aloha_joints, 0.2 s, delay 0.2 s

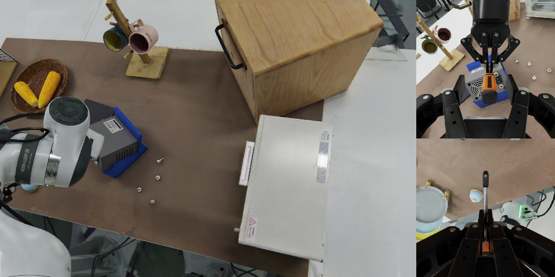R joints 21 -12 11 -128 48 121 53, 366 37 246, -15 62 -77, -71 -61 -35, 5. L joints -20 -52 -10 -148 135 204 -117, 295 81 331, 72 -55 -43, -69 -63 -36, 61. Camera 254 -572 924, 31 24 -92, 20 -96 -18
[-0.347, -0.901, -0.175, -2.578, 2.349, 3.561, -2.043, 0.69, 0.369, -0.210, 0.200, -2.228, 0.838, 2.114, 0.929, 0.06]

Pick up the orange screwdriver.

[-0.245, -0.874, -0.254, -2.560, 2.390, 3.657, -2.083, 0.69, 0.369, -0.210, 0.200, -2.228, 0.838, 2.114, 0.929, 0.00]
